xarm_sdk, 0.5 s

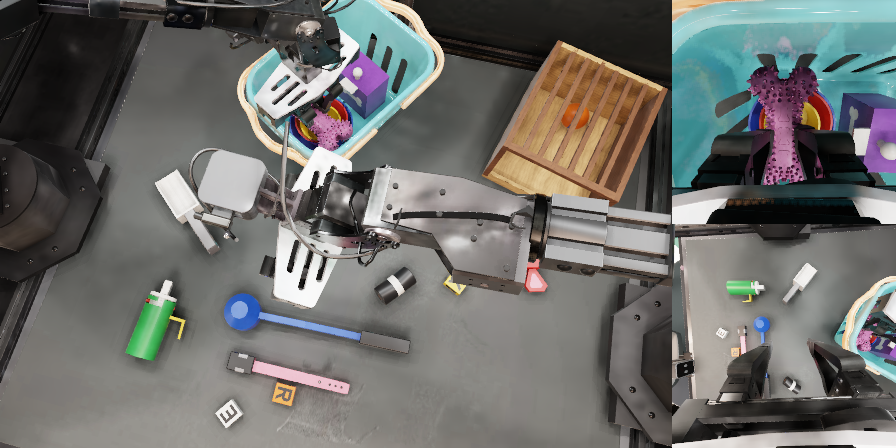R 8 71 171, 0 50 -86, 100 0 1, 61. L 219 90 63, 1 1 -100, 86 -52 0, 24. Camera -115 -29 700, 28 8 -96, 24 -97 -1
right.set_servo_cartesian([7.5, 71.4, 170.6, 179.6, -30.2, 90.2])
right.set_gripper_position(731)
left.set_servo_cartesian([219.2, 90.0, 63.3, 179.9, -0.4, 59.0])
left.set_gripper_position(283)

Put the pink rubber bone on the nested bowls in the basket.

right.set_servo_cartesian([7.5, 71.4, 170.4, 179.6, -30.3, 90.2])
right.set_gripper_position(746)
left.set_servo_cartesian([217.3, 87.9, 61.3, 179.6, -0.2, 59.1])
left.set_gripper_position(0)
